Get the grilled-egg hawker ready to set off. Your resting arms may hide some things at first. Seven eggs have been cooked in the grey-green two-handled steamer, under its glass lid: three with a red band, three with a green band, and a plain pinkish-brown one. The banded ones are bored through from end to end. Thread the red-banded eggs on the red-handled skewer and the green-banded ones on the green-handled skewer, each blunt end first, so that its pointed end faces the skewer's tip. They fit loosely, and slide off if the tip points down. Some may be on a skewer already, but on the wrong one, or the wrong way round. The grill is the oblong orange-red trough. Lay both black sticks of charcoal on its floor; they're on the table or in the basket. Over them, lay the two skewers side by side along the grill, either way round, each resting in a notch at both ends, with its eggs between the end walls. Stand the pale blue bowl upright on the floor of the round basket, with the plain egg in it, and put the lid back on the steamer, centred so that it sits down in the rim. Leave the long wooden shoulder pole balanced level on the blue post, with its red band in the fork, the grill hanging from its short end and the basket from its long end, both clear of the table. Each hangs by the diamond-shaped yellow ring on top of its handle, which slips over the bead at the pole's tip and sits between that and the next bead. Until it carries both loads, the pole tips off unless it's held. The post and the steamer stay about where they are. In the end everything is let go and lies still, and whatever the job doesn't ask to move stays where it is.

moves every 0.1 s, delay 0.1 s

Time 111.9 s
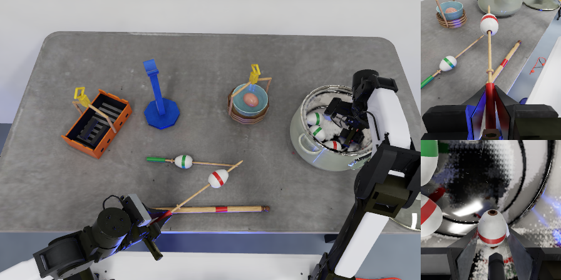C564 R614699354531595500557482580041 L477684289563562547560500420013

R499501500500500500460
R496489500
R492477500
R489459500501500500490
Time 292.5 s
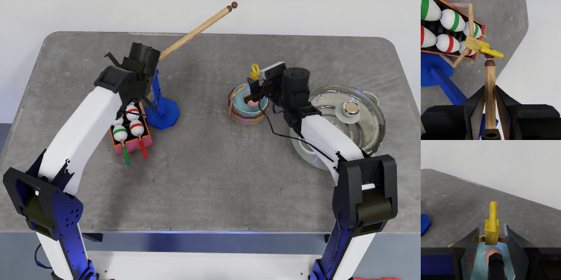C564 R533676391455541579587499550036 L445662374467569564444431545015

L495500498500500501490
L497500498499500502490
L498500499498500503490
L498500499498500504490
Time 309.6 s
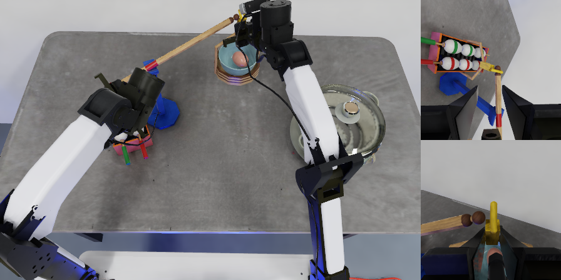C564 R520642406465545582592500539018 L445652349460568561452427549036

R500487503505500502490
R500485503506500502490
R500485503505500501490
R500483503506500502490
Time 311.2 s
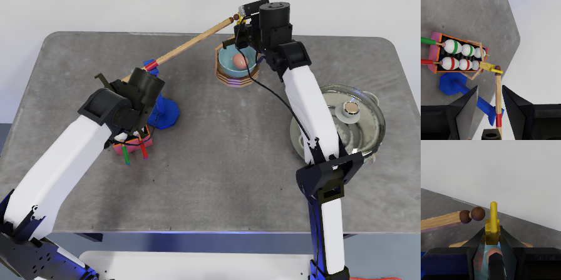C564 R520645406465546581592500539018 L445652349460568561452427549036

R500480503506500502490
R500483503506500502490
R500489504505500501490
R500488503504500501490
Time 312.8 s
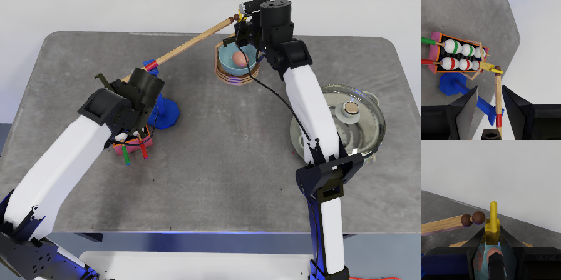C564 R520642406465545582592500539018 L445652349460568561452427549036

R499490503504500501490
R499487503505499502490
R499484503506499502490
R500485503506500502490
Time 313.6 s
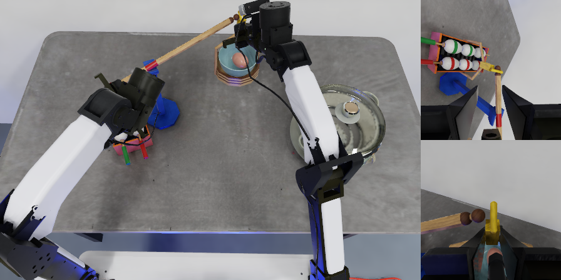C564 R520643407465546582592500539018 L445652349460568561452427549036

R500484503505500501490
R500484503505500502490
R500486503505500502490
R500489503505499501490
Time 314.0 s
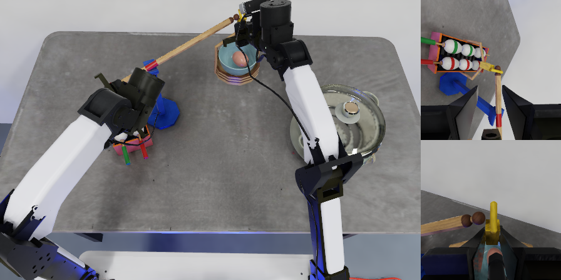C564 R520643406465546582592500539018 L445652349460568561452427549036

R500486503505500501490
R500482503506500502490
R500483503506500502490
R500486503505500502490
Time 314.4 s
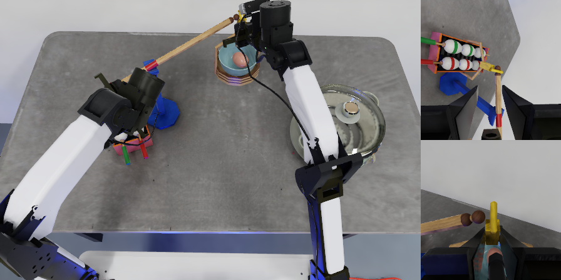C564 R520643406465546582592500539018 L445652349460568561452427549036

R500485503506500502490
R500484503506500502490
R500483503506500502490
R500482503506500502490
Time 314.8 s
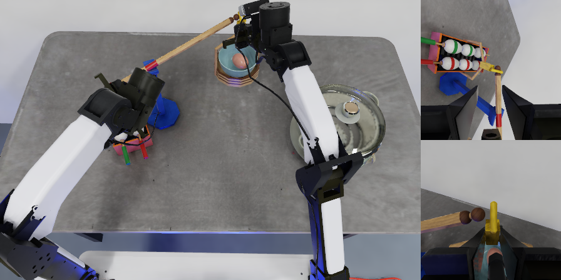C564 R520644407465546582592500539018 L445652349460568561452427549036

R500482503506500502490
R498481502506500502490
R496482501506500501490
R494484500505500501490
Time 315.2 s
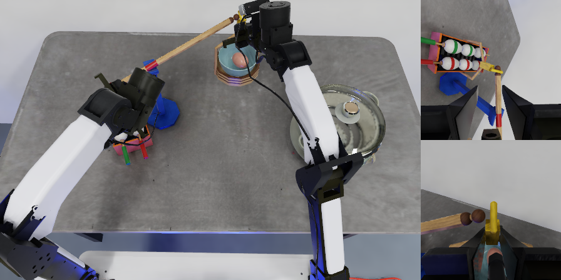C564 R519643406465545582592500539018 L445652349460568561452427549036

R492486499505499502490
R493486500505500502490
R494485501505500502490
R494483501506500502490
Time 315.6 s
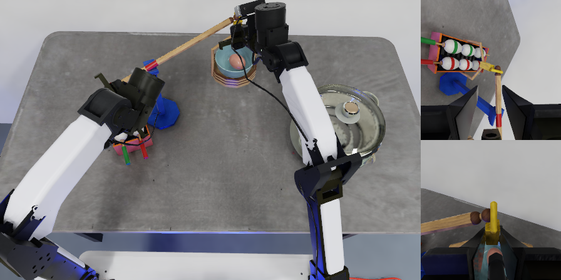C564 R517643405465546582592500540018 L445652349460568561452427549036

R494485501505500502490
R494487501505500502490
R494487501505500502490
R495488501505500502490
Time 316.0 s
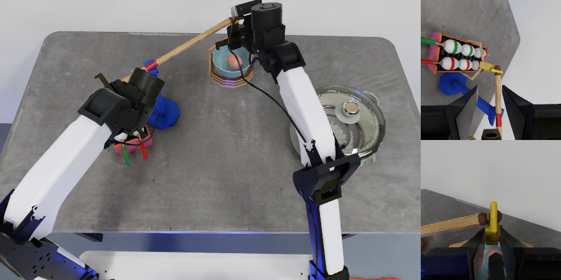C564 R515644404465546581592500540018 L445652349460568561452427549036

R496487501506500502490
R498485502506501502490
R499483503506501502490
R500482503506500502490
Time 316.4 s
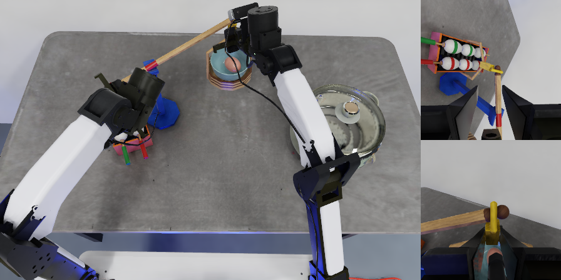C564 R514645404465547581592500540018 L445652349460568561452427549036

R500482503506500502490
R500482503506500502490
R500482503506500502490
R500482503506500502490
R499482503506500502490
R500485503505500502490
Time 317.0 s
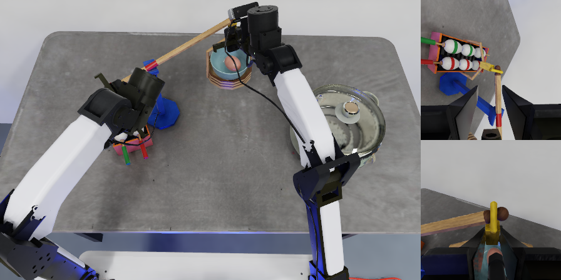C564 R514644404465545582592500539018 L445652349460568561452427549036

R500490501503500501490
R500493501
R500494501
R500496501
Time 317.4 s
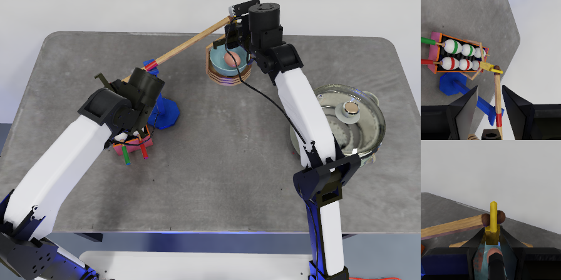C564 R514641404464542583592500539018 L445652349460568561452427549036

hold
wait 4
R500502501
R501505501
R501506501
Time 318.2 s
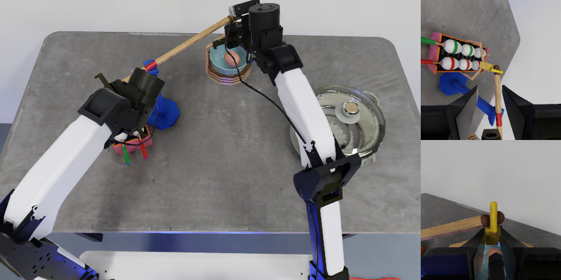C564 R513642405464542583592500539018 L445652349460568561452427549036

R502504501
R502503500
R502506500
R502508500
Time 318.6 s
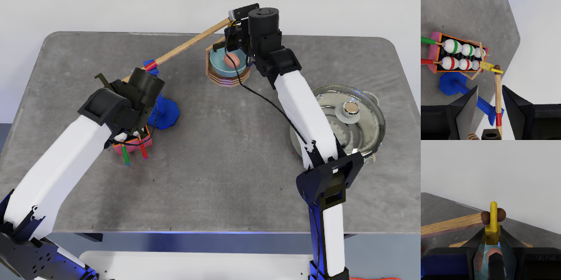C564 R514644405464542584592500539018 L445652349460568561452427549036

R502508501
R503509501
R505513501
R507517501
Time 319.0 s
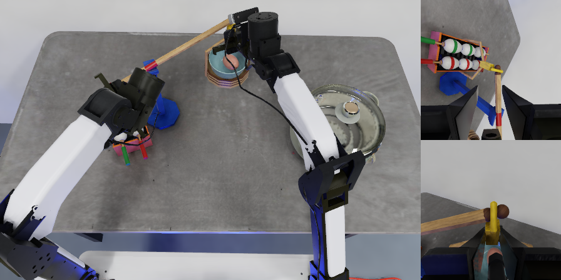C564 R513646405463539584591500540018 L445652349460568561452427549036

R507520501
R506523501
R506524501497501499490
R506524501497501499490
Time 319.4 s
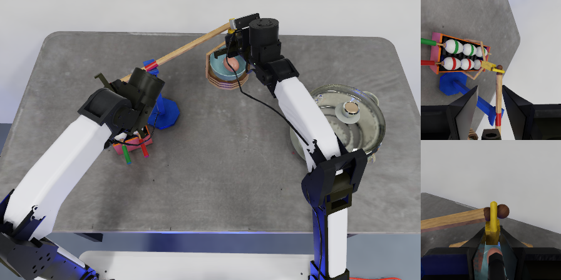C564 R514651406463539585592500540018 L445652349460568561452427549036

R506522501497501499490
R506521500497501499490
R506521500497500499490
R505521500497500498490
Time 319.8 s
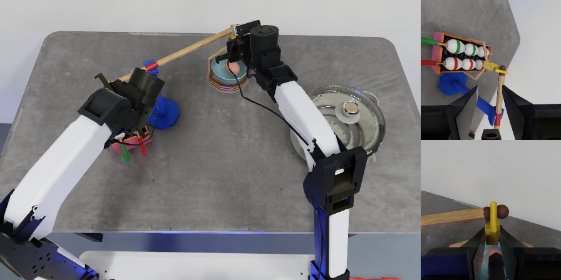C564 R516655406463538585592500540018 L445652349460568561452427549036

R504522499497500498490
R504522499497501498490
R504523499496501498490
R503522499496501499490
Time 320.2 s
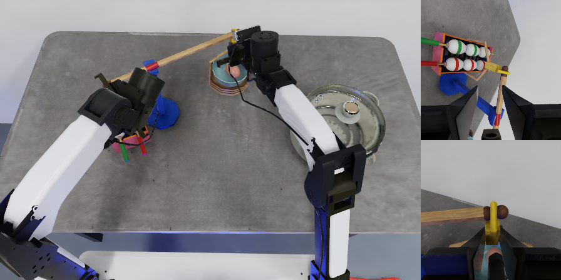C564 R516659406463538585592500539018 L445652349460568561452427549036

R503523499496500499490
R502520499496500498490
R502520498496500498490
R502522498496500499490
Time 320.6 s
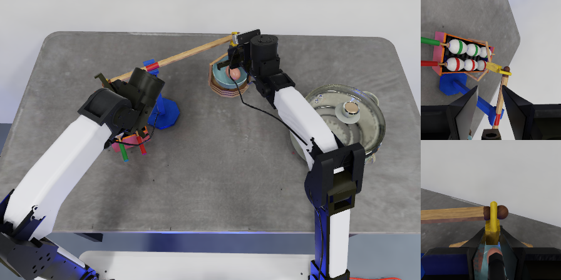C564 R517661407463538585592500539018 L445652349460568561452427549036

R503523498496500498490
R502522498496500498490
R502521499496500499490
R502521499496500499490
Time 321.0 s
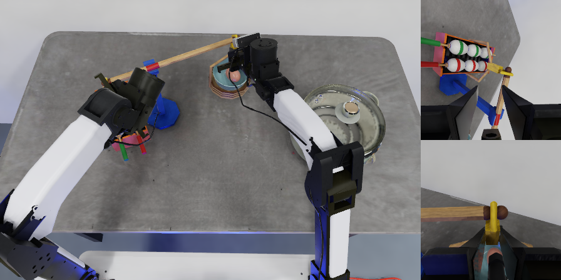C564 R517664407463537585592500539018 L445652349460568561452427549036

R502520498495500498490
R502518498495500498490
R502517498495500498490
R502517498495500498490
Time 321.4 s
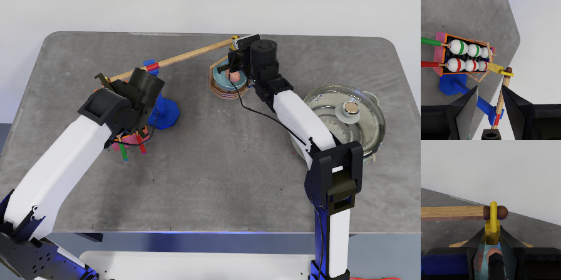C564 R517665407463537585592500539018 L445652349460568561452427549036

R502517498495500498490
R502517498495500498490
R502517498495500498490
R502514498496500498490
R501508498
R501507499
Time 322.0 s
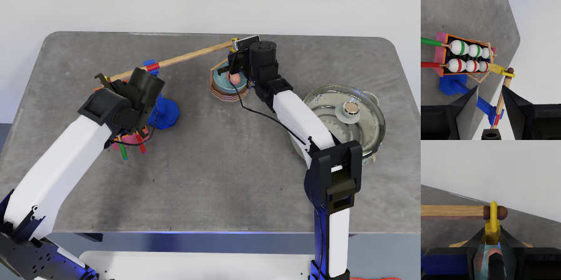C564 R517667407464539584592500540018 L445652349460568561452427549036

R501507499
R501507498
R501507499
R501507499
R501506499
R500506499
R500506499
R501506499
R501506499
R500506499
R500506499
R501506499
R501506499
R500506499
R501506499498500500522
R501506499498501500522
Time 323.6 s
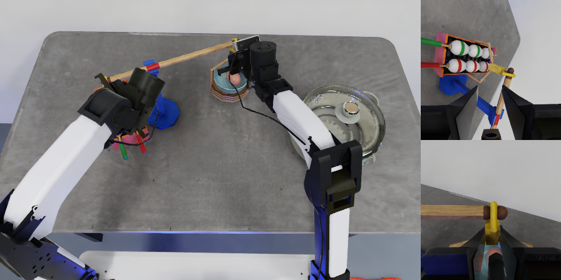C564 R517667407464539584592500540021 L445652349460568561452427549036

R500506499498501500518
R500506498
R499506498
R499505498
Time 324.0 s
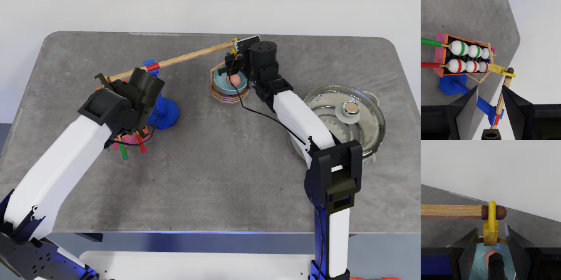C564 R518668407464540584592500539039 L445652349460568561452427549036

R499504499
R503498489
R507492478
R511485471
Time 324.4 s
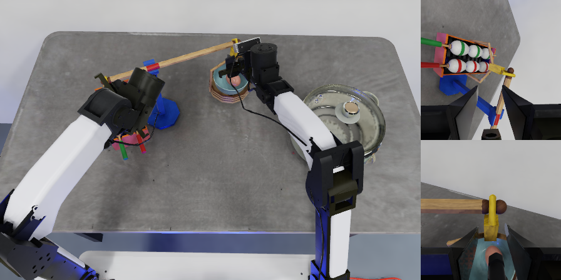C564 R519668404464541584592500539039 L445652349460568561452427549036

R512482469
R512485469
R511490470
R509495473
